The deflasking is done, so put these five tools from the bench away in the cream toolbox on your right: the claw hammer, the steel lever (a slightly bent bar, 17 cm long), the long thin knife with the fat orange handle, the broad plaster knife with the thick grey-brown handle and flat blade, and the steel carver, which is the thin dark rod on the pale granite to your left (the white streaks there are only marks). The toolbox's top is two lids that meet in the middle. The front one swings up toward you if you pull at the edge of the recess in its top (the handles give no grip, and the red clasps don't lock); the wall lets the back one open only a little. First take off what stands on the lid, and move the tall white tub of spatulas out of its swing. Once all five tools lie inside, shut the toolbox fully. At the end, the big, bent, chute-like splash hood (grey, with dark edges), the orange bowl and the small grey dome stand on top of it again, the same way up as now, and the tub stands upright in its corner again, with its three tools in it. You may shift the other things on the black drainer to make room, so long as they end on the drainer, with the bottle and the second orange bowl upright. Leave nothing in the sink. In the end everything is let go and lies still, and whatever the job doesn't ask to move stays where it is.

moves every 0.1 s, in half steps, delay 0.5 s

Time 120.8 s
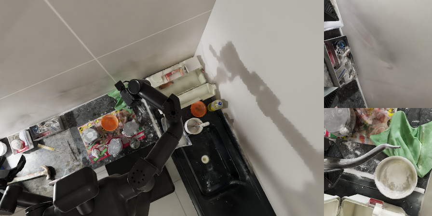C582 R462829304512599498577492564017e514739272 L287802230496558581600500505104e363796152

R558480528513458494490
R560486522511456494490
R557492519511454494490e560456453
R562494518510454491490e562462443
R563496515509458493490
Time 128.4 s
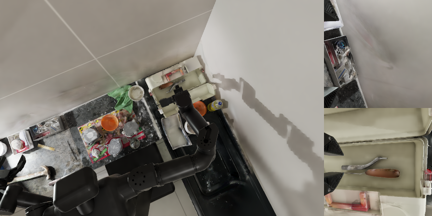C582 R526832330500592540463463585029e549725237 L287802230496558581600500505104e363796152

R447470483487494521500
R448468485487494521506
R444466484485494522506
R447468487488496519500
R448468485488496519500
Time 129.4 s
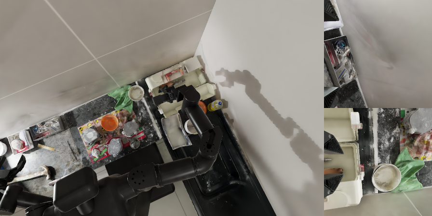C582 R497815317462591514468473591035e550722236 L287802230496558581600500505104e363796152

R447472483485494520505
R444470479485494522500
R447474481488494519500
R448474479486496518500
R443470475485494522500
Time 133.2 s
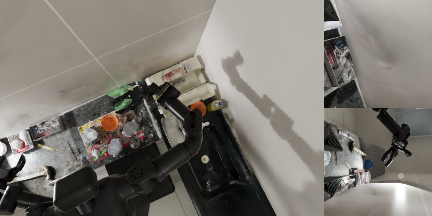C582 R433779291411521460459500591045e537735255 L287802231495557582600501505104e362796151

L495494517509500504500e494492472
L497494518510498502500e492492471
L497492518510498502500e493490469
L497490518513498501500e491488468
L497488518513496499500e490486466
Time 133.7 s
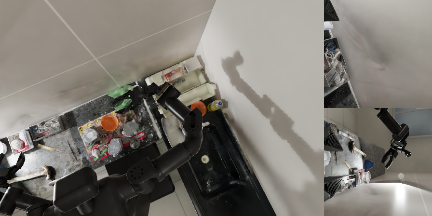C582 R433779291411521460459500591045e537735255 L286800234494551586600504504104e362795147

L496488516513494494500e491486464
L497486514513494494500e489484463
L493486512516492493500e491482464
L492488510515490489500e492482462
L490492504514488486500e490480461
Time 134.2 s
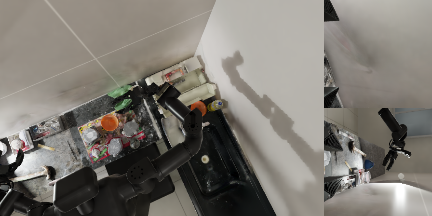C582 R433779291411521460459500591045e537735255 L284796240491540591600505507104e360793140

L487492501513484484500e490478461
L484498498510482480500e490476461
L481502494511482479500e487474462
L477506488510480476500e487474462
L475518481505478472500e488472465
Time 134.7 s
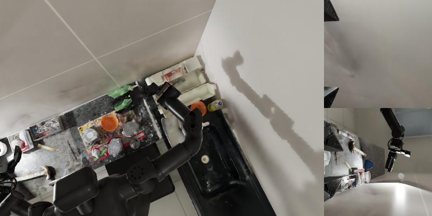C582 R433779291411521460459500591045e537735255 L283791244486526596599495516104e358789131

L474524479503476471500e488472467
L472532474500474468500e488470467
L472544467497474464500e487470469
L475552462495472464500e486468471
L479564457492472462500e486468471
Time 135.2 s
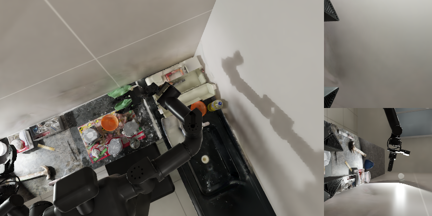C582 R433779291411521460459500591045e537735255 L277789243473519594591473531104e355783123

L487574452489474459500e485468472
L491578447485474457500e485468474
L498582441482474458500e484468476
L508586438480474458500e485468479
L519590432477476456500e486468481
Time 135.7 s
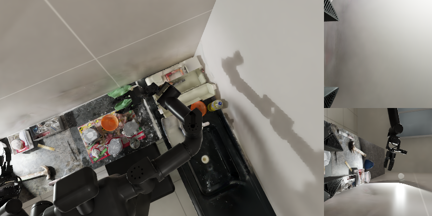C582 R433779291411521460459500591045e537735255 L269798235458529586568447552104e352776115

L529588430477478456500e485470483
L536582428474478457500e485470483
L545580426472480456500e484470485
L553572427474484457500e486472488
L557566424473486459500e487472488
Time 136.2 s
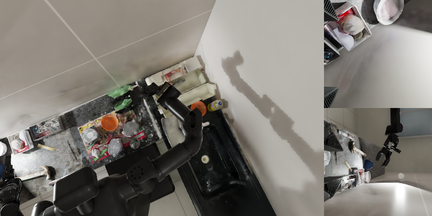C582 R433779291411521460459500591045e537735255 L269818221455558569528436572104e348768110

L562558426475486462500e487474490
L565548429475488462500e489476491
L568540433474490463500e488478493
L562530437477490467500e489480495
L562524443479492468500e491480494
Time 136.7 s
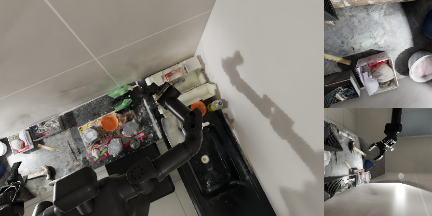C582 R433779291411521460459500591045e537735255 L280837203474585546490450586104e345761106

L557518445482494471500e491482496
L551512454482496475500e493484497
L545508458483496478500e493486497
L539504468488496482500e494488498
L531502472491498485500e497490497
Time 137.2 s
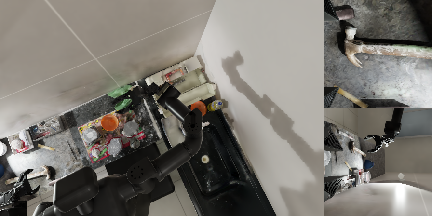C582 R433779291411521460459500591045e537735255 L297847186501597525468477592104e342756104

L523500479492500488500e498494499
L513500488496500494500e498496499
L506500496e500498500
hold
hold
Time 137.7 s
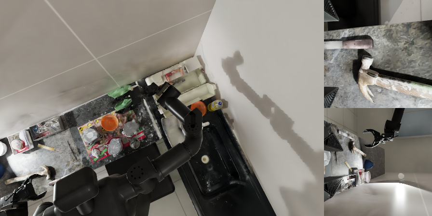C582 R433779291411521460459500591045e537735255 L308849176520597513461496592104e340753104

hold
hold
L506510500500498500462
L510522502500498500462
L517528500499500497467
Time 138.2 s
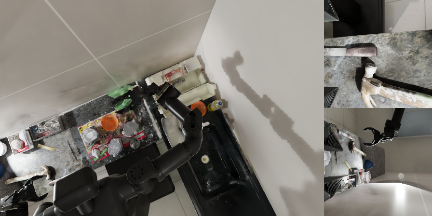C582 R433779291411521460459500591045e537735255 L311849174523597510461500592104e340752103

L515528500498500499483
L510518502
L509520504500500500477
L509524504502500501477e491502505
L510528502500500500482e491502507
L509528499498500499494
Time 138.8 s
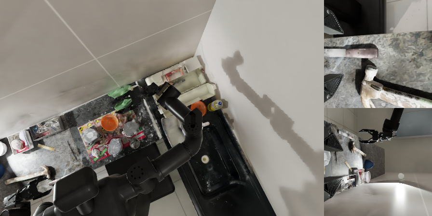C582 R433779291411521460459500591045e537735255 L313853174524597510460500592068e340753104

L508526501
L506522502
L506518502
L506518502
L506516502
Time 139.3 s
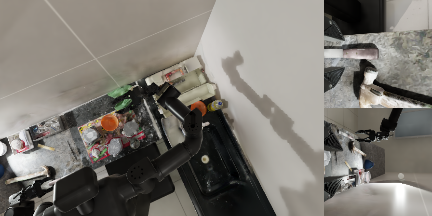C582 R433779291411521460459500591045e537735255 L315859175523597510460500592045e340754105

L504512502
L501512503
L500512500
L502512501
L502510501
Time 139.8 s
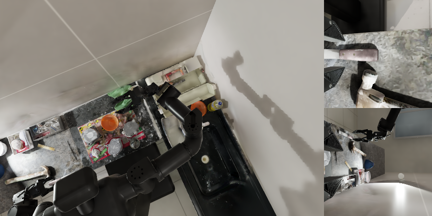C582 R433779291411521460459500591045e537735255 L317864175524597510460500592044e339756106

L501510503
L499510502
L499510502
L500510500
L502508501
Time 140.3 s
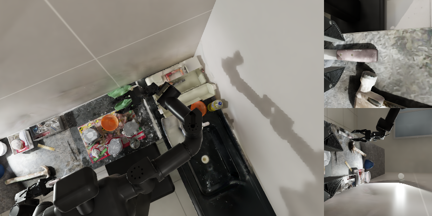C582 R433779291411521460459500591045e537735255 L318867175524597510460500592044e339757107

L502508501
L501510503
L502510501
L501510503
L500508500
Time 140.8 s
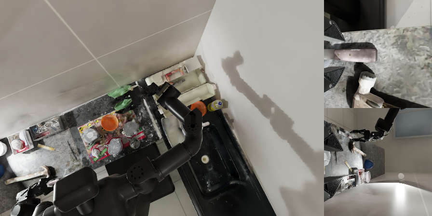C582 R433779291411521460459500591045e537735255 L318869176524597510460500592044e339758108

L500504500500500500460
L498502499500500500460
L500502500500500500465
L500502500500500500476
L500500500500502500476
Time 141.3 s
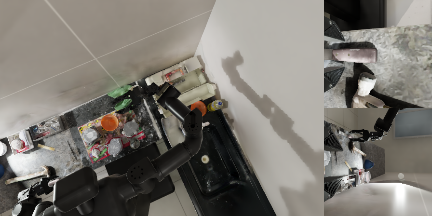C582 R433779291411521460459500591045e537735255 L319871176524597510460500592044e339759108

L500500500500502500476
hold
hold
hold
hold
L500488500
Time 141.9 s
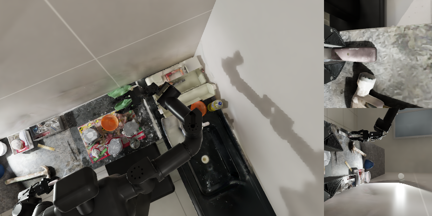C582 R433779291411521460459500591045e537735255 L319871176524597511460500592025e339759108

L500476500
L497468501
L500470500
L501472498
L504472502
L505472504504502502490
L506470507506504502490
L507470505
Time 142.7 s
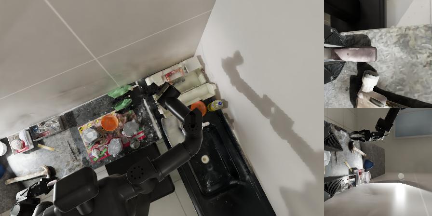C582 R433779291411521460459500591045e537735255 L319867176524597510461500592025e339758107

L506470507504504502490
L508470507504504502490
L505478504
L510480508506504502490
L512480513507508503490
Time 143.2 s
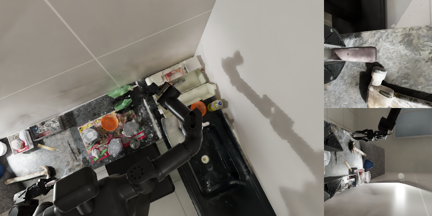C582 R433779291411521460459500591045e537735255 L320860177523597512462498593025e341755104

L516478515509510504490
L515478517509510504490
L515480517509508504490
L510486513507506503490
L513488512507506503490
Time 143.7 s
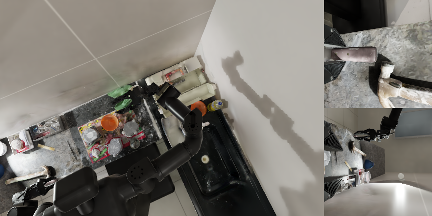C582 R433779291411521460459500591045e537735255 L322855179522596514466494594025e343753102

L515486517509510506490
L518486520509512504490
L518486520511510505490
L516486519511510505490
L520486519509510504490
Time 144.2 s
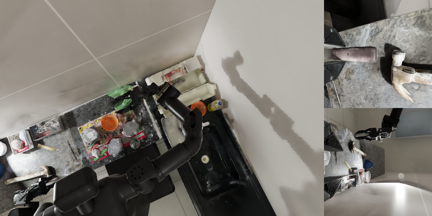C582 R433779291411521460459500591045e537735255 L325850183520596520474486596025e345751101

L518488520509510506490
L520486521511512505490
L522488520512512503490
L517488518509510504490
L518488518509510504490
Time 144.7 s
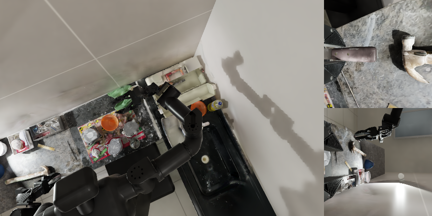C582 R433779291411521460459500591045e537735255 L330848188519595526484476596025e346750099

L522488520511512505490
L522488520511512505490
L520486519509510504490
L520488519509510504490
L520488519511510505490
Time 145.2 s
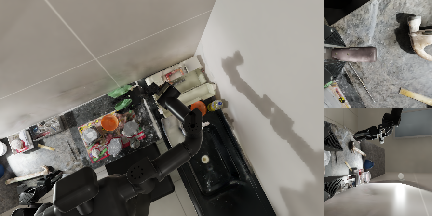C582 R433779291411521460459500591045e537735255 L334845194518593533495467594025e347750099

L520488519511512505490
L522486520509512504490
L521486522509512504490
L520486521511510505490
L520488521511510505490
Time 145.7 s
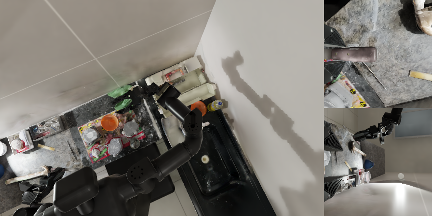C582 R433779291411521460459500591045e537735255 L339842199517590540506459591025e348750098

L522488520510512502490
L521486522509512504490
L516486524511512505490
L521486523511510505490
L518488520511510505490
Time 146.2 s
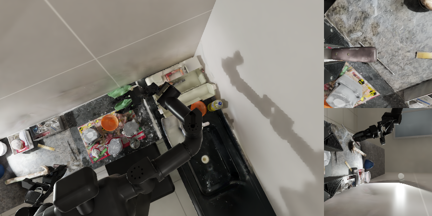C582 R433779291411521460459500591045e537735255 L343839204518587546517451586025e349750098

L521484522512512503490
L520486521509512504490
L521486523511512505490
L519486523511512505490
L520486521511510505490
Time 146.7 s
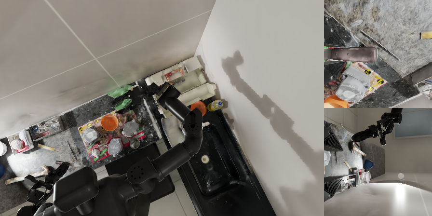C582 R433779291411521460459500591045e537735255 L348837209520583552527445579025e348751099

L519486523511512505490
L521486522511512505490
L519484523511512505490
L521484522509510504490
L519486523511510505490
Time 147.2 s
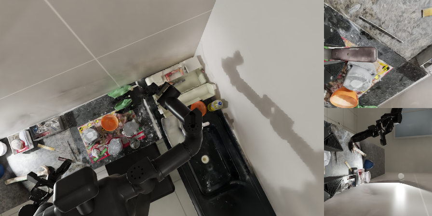C582 R433779291411521460459500591045e537735255 L353834214522579557537439570025e348752099

L521486523511512505490
L519486523511512505490
L521484523511512505490
L520486521509512504490
L521484523511512505490
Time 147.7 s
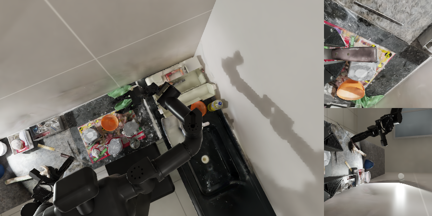C582 R433779291411521460459500591045e537735255 L357831219525575562546435560025e347754101

L519484523511512505490
L521484522511512505490
L519486523511512505490
L521486522511510505490
L519486523511510505490
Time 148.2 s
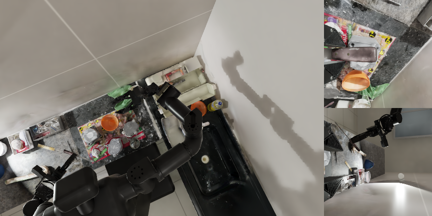C582 R433779291411521460459500591045e537735255 L362829224528570566554432549025e345756102

L521484523512512503490
L518484525511512505490
L519486523510512506490
L520484521511512505490
L520484521511512505490
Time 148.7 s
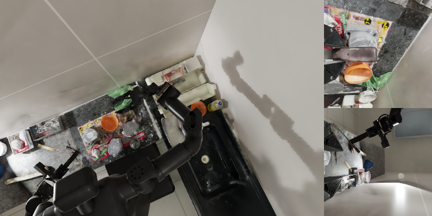C582 R433779291411521460459500591045e537735255 L367826229532565569561430537025e343758105

L519486523511512505490
L521484523511512505490
L519486523511510505490
L518486520511510505490
L519484523511512505490
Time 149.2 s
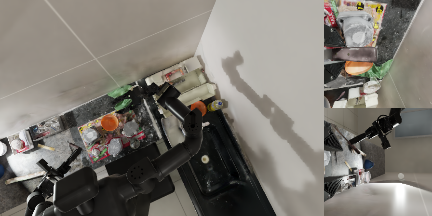C582 R433779291411521460459500591045e537735255 L372823234537560571567430524025e341760108

L518484525511512505490
L519486523511512505490
L519486523511510505490
L517486522511510505490
L517484522511512505490
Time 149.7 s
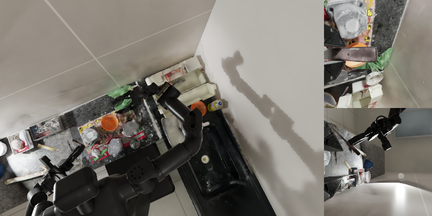C582 R433779291411521460459500591045e537735255 L377820239542555572572431510025e339763112

L517484522511512505490
L519486523511512505490
L519486523511510505490
L517486522511510505490
L517484522511510505490
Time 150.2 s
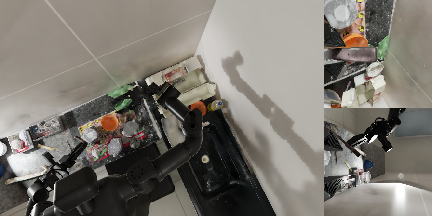C582 R433779291411521460459500591045e537735255 L382817244547550573575434497025e336766116

L516484524511512505490
L519484523511512505490
L516484524511512505490
L517484522511510505490
L516486524511510505490
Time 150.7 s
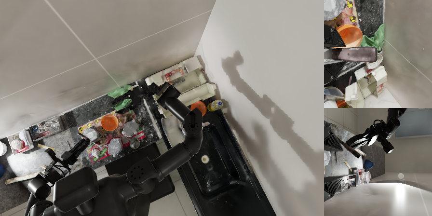C582 R433779291411521460459500591045e537735255 L386815249553545572577438483025e334770122

L519484523511512505490
L518484525511510505490
L518482525513510505490
L519484523512510503490
L518482525512510503490
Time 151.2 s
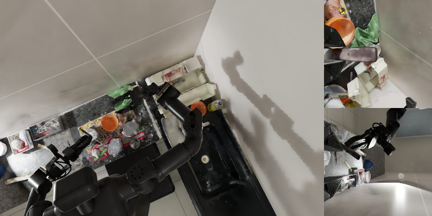C582 R433779291411521460459500591045e537735255 L391812253558541570577443470025e332773128

L518482525511510505490
L520480525511512505490
L520482525512512503490
L516482524512510503490
L518482525511510505490
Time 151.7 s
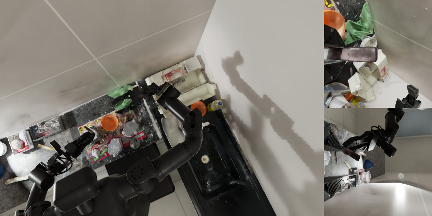C582 R433779291411521460459500591045e537735255 L396810258563537568575450457025e331776134

L518482525513510505490
L520482525514512503490
L521482523512512503490
L518480525511510505490
L518480525511510505490
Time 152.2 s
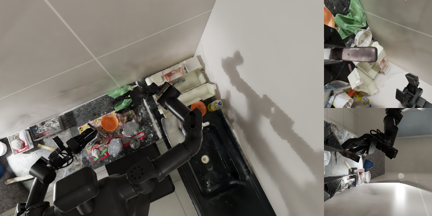C582 R433779291411521460459500591045e537735255 L400807263569534564572457446025e330779142

L519482523512510503490
L521482523512510503490
L521482523512512503490
L519480523512512503490
L518480525513510505490
